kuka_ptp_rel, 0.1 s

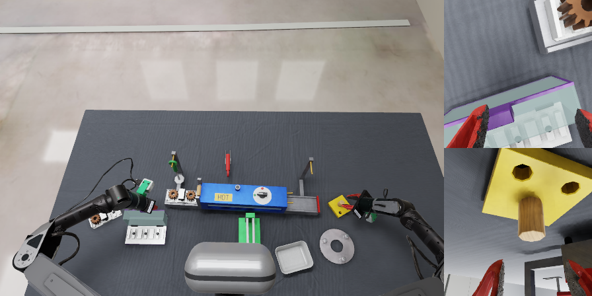R joints 17 106 -94 -153 41 -58, 446 -490 78, 37 44 -82, -77 64 -1, 42. L joints -33 117 -59 15 70 -40, 420 313 144, 21 -16 -96, -37 -93 8, 57. Camera 62 -3 1261, 48 2 -88, -1 -100 -2

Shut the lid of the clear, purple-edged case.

R: GRIP(42.4)
L: PTP_REL {A1 -0.13, A2 0.11, A3 0.07, A4 0.06, A5 0.96, A6 -1.65}
L: GRIP(57.7)
